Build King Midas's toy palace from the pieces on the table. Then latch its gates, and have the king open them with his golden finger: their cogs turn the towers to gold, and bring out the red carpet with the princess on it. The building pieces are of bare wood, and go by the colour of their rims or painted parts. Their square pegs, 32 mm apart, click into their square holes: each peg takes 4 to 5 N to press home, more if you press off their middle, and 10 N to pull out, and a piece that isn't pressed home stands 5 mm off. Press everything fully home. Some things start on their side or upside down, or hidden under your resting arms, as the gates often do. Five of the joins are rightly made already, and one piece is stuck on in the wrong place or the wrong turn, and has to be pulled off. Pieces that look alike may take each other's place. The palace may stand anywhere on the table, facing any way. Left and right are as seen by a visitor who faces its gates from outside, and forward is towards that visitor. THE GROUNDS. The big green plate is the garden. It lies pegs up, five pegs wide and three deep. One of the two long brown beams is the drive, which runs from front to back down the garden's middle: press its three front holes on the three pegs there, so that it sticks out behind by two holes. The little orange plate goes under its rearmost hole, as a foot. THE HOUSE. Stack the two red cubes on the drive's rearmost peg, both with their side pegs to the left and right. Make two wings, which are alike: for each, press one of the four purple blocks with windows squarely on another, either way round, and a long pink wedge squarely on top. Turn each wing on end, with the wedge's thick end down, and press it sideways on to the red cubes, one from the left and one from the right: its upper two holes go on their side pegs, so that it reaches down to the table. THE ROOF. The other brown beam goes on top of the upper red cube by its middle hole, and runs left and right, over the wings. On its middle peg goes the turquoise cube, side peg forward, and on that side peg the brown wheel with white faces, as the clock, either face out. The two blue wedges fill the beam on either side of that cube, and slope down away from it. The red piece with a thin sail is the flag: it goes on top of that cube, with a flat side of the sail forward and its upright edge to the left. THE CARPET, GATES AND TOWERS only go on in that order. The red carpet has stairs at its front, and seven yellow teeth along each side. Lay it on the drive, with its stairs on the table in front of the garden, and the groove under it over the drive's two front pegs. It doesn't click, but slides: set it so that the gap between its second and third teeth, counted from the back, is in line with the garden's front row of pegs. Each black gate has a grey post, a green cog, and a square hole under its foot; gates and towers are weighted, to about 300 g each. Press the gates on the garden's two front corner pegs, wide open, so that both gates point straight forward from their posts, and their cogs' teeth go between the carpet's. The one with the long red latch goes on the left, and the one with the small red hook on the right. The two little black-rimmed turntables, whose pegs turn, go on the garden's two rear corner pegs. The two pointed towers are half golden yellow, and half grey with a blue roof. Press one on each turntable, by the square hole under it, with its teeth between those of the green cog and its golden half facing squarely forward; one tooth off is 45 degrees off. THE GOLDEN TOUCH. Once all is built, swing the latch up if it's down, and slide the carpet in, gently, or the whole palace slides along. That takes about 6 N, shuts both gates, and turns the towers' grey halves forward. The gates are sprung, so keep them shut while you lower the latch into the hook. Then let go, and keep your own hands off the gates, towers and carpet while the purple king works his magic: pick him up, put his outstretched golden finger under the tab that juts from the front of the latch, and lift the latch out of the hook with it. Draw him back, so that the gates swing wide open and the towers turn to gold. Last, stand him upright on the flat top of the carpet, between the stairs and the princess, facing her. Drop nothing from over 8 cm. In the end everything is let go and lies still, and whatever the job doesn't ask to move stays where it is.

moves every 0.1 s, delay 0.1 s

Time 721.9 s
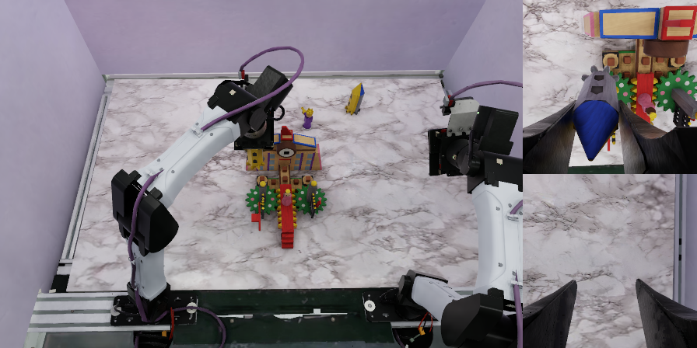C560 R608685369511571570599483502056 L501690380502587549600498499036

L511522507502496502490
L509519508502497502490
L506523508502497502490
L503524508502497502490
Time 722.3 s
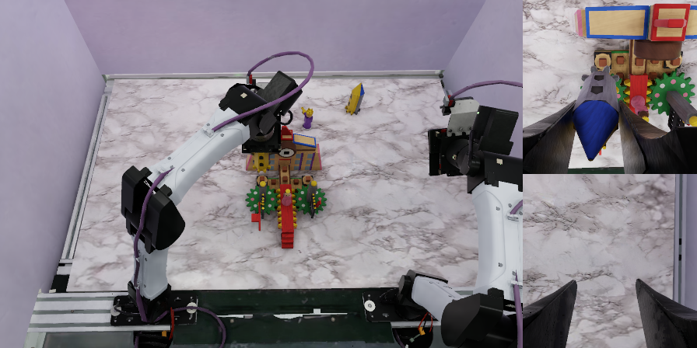C560 R608685369511571570599483502056 L504693380501588548600499500036

L502524507502498502490
L502520507503498501490
L503514508504498501490
L503512508504498500490
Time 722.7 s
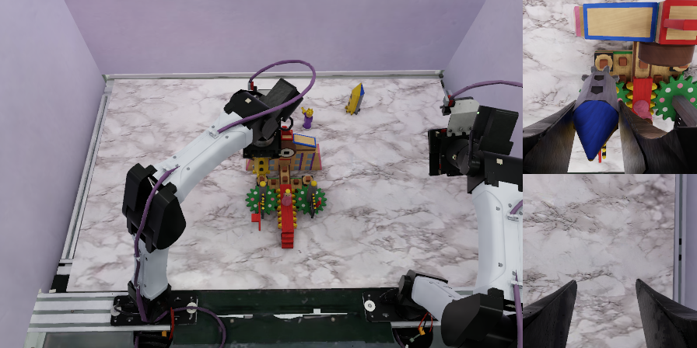C560 R608685369511571570599483502056 L504699380500589546600500500036

L502511507504498500490
L501513506504498500490
L500511505504498501490
L500506506504498500490
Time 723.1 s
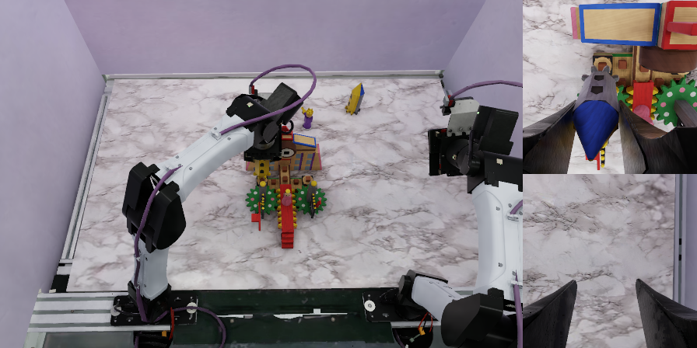C560 R608685369511571570599483502056 L504703380499589546600501500036

L501501507505498500490
L501500507505498500490
L500501505504498500490
L500501505504498500490
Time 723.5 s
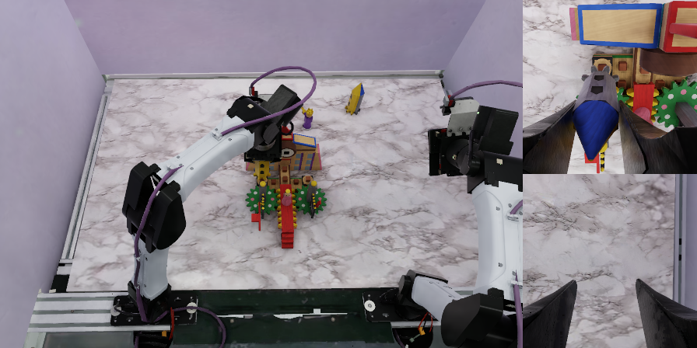C560 R608685369511571570599483502056 L504703380499588547600500500036

L500501505504498500490
L500501505504498500490
L500501504504498500490
L500501504504499500490
L500500504503499500490
L500498504503499500490
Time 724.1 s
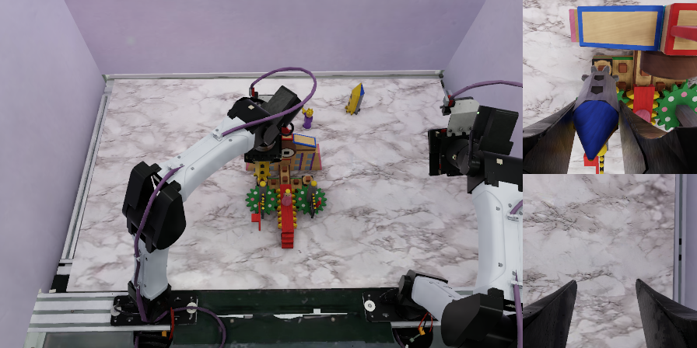C560 R608685369511571570599483502056 L504704381499588547600501501036

L500497504503499500490
L500497504503499500490
L500497504503499500490
L500497504503499500490
L500497504503499500490
L500497503503499500490
L500497502
L500498501
